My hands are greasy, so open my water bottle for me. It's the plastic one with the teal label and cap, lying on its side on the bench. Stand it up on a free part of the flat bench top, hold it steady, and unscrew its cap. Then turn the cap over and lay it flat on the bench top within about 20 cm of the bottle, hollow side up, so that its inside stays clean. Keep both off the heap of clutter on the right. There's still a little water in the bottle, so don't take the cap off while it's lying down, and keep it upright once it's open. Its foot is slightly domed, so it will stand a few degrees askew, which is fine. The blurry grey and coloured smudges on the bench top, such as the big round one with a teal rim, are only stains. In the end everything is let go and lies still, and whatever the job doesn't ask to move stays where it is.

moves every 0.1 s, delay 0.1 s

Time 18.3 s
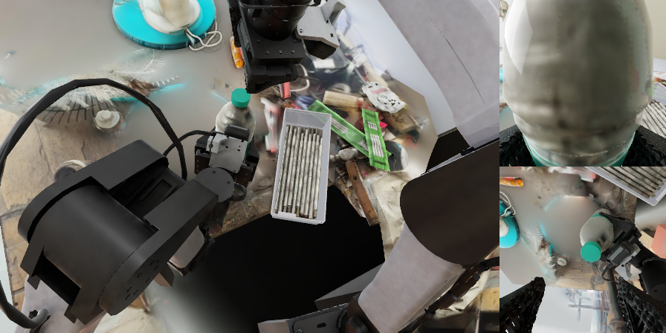C563 R510587334481597514526519405075 L511633336523511597597502477068

hold
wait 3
R499504500499500499500 L501500500
R499507500498500498500 L500501500
R499516499495500497500
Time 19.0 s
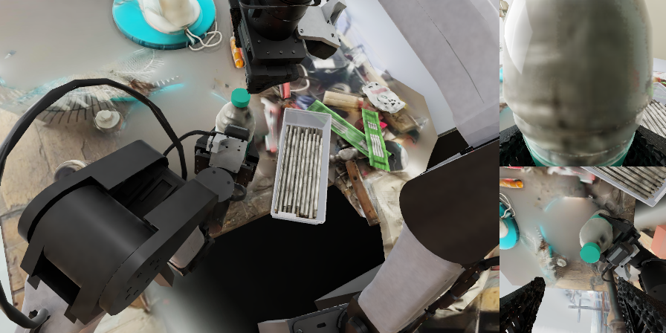C563 R511587334482597514525518405075 L511633336523511597597502477068

R499522498493499496500
R499527497492499496500
R499528496492499495500
R500526495492499496500
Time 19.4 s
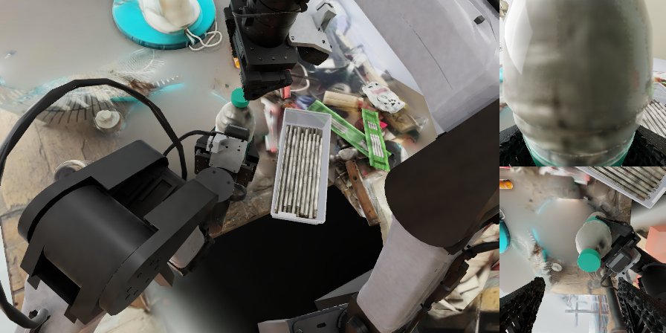C563 R510593334486599508526511404075 L511633336523511597597502477068

R500525494492499496500
R501523494493499496500
R501521494493499496500
R502519494494499497500
